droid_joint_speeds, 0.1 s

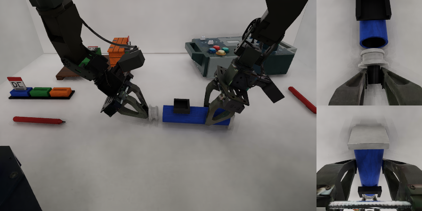R joints 27 18 48 52 20 75, 250 -94 25, 3 34 -94, -99 11 1, 44. L joints -16 32 42 94 -45 -21, 267 69 23, -6 -70 -71, -100 9 -1, 17. Camera -111 29 324, 80 1 -60, 0 -100 -1

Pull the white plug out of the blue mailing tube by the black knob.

[-0.01, 0.00, 0.00, 0.00, 0.00, 0.00, 0.52, 0.01, 0.00, -0.01, 0.01, 0.00, -0.01, 0.90]
